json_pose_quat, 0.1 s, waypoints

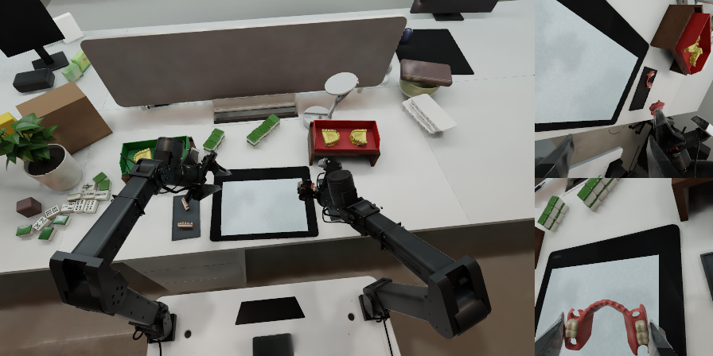R 342 -157 129, 70 36 -61, 1 -86 -50, 63. L 352 105 203, 25 -68 -69, 36 -59 72, 55. Camera -86 -1 887, 53 -3 -84, -9 -100 -2
{"right": {"position": [0.342, -0.157, 0.129], "rotation": [0.243, -0.893, 0.095, -0.366], "gripper": 0.063}, "left": {"position": [0.352, 0.105, 0.203], "rotation": [0.394, 0.890, 0.224, 0.043], "gripper": 0.055}}

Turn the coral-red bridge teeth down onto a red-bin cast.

{"right": {"position": [0.362, -0.104, 0.158], "rotation": [0.351, -0.811, 0.055, -0.464], "gripper": 0.060}, "left": {"position": [0.372, 0.052, 0.208], "rotation": [0.439, 0.856, 0.252, -0.103], "gripper": 0.054}}
